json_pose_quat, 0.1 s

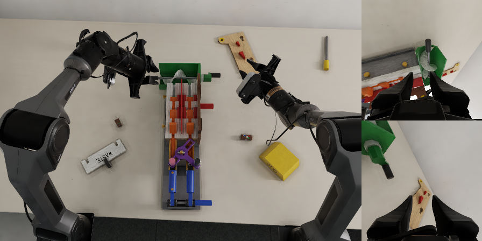R 486 -162 97, 83 44 -32, 52 -45 73, 34. L 421 119 132, 18 -50 -85, 97 -5 24, 30. Camera -3 12 840, 38 3 -93, 5 -100 -1
{"right": {"position": [0.486, -0.162, 0.097], "rotation": [0.111, 0.632, 0.513, 0.570], "gripper": 0.034}, "left": {"position": [0.421, 0.119, 0.132], "rotation": [0.258, 0.717, 0.640, -0.101], "gripper": 0.030}}

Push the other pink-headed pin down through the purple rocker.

{"right": {"position": [0.488, -0.170, 0.102], "rotation": [0.110, 0.671, 0.466, 0.566], "gripper": 0.035}, "left": {"position": [0.389, 0.092, 0.147], "rotation": [0.239, 0.743, 0.614, -0.115], "gripper": 0.031}}
